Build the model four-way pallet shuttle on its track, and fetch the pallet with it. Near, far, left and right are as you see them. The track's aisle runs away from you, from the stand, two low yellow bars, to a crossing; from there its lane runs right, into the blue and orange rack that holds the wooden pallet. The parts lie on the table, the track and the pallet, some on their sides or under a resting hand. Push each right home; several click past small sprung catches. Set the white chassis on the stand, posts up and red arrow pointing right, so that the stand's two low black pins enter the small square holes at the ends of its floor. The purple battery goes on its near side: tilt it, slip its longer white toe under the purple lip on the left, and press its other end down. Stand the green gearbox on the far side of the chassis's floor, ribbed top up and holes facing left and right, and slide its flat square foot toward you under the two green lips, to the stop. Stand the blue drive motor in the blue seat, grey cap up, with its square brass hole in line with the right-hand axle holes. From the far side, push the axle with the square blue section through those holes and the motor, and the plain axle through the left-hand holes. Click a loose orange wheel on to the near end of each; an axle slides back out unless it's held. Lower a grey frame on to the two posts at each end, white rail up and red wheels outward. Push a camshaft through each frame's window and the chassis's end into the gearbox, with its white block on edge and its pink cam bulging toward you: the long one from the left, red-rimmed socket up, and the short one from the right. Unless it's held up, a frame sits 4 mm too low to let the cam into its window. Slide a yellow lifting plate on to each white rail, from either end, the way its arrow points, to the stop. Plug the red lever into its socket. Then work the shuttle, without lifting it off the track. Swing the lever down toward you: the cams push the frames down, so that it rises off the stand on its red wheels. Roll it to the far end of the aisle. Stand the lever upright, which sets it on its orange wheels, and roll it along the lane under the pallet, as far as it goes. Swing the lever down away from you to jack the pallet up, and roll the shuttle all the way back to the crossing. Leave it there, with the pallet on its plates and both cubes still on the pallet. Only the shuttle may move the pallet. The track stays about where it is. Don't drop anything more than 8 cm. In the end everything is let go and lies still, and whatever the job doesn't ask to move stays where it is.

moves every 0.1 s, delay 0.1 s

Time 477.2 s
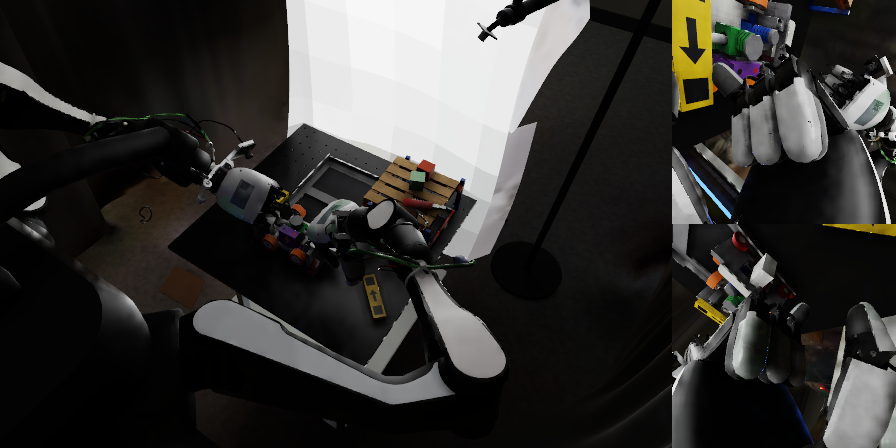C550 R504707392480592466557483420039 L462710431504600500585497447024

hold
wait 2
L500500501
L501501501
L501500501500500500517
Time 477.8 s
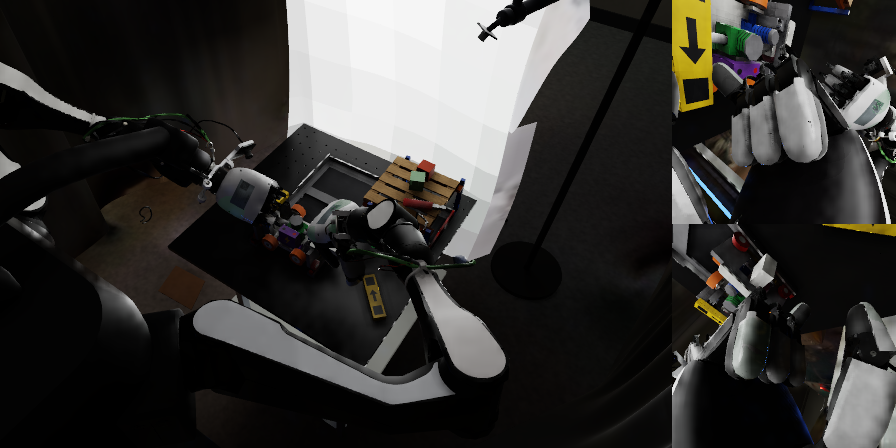C550 R504707392480592466557483420039 L462710431504600500585497447024

L500499501500500500517
L500500500500500500514
L500500501501500500509
L500500502501500500506
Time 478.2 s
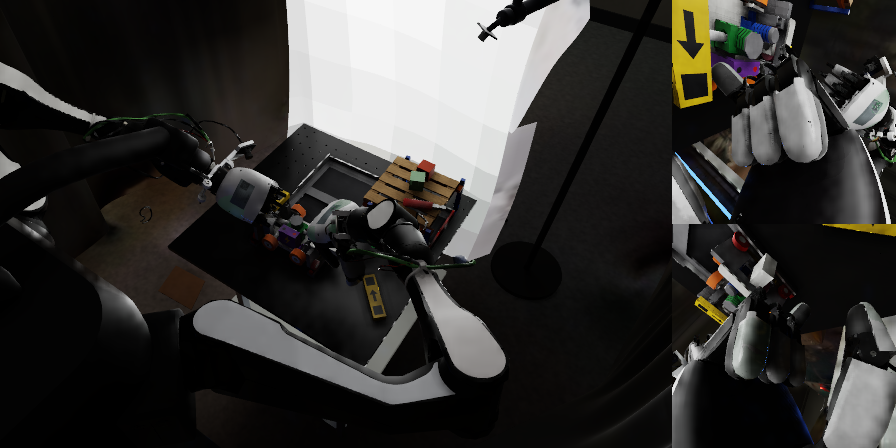C550 R504707392480592466557483420039 L462710431503600499585496447030

L501500502501500500505
L501500502501500500505
L500500502501500500505
hold
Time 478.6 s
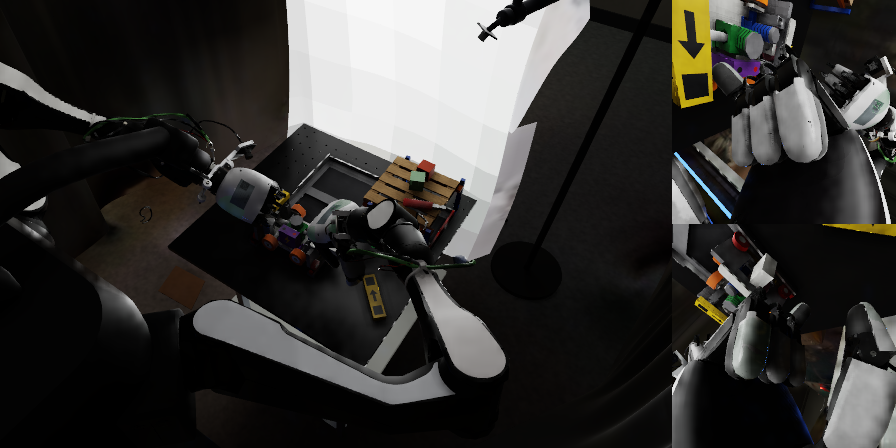C550 R504707392480592466557483420039 L462711431503600499585497447032

R504502500503492500500 L500493501
R507505501505485500500 L501486502
R508507498504485502500 L502480503
R509507498504484502500 L501479503
R508507498504484503496 L488485499497501497500
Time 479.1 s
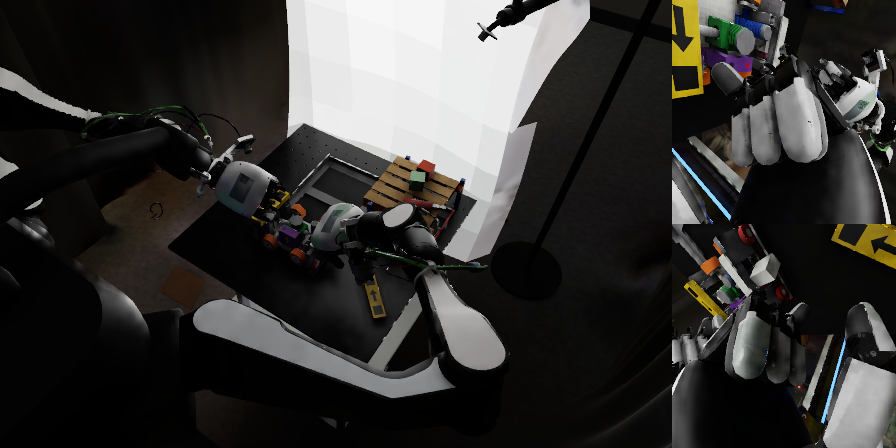C550 R508709393489595472574489434039 L462705431502600498585497448032

R508507498504483502500 L475491496493502495500
R508508498504483502500 L463496494488501496500
R507507499505483502500 L462496495488500496500
R504505499502490502500 L475497499493500498500
